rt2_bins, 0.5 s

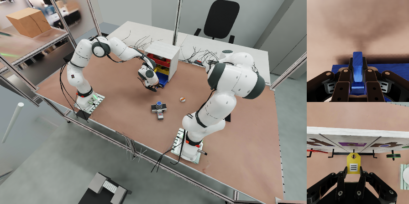R 484 -592 210, 0 -21 -98, -100 -8 2, 47. L 423 -38 41, 48 -3 -88, 7 100 1, 15. Camera -466 -403 1069, 53 25 -81, 43 -90 0

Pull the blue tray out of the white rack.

0 128 128 116 128 127 129 234 86 131 128 128 128 128 254
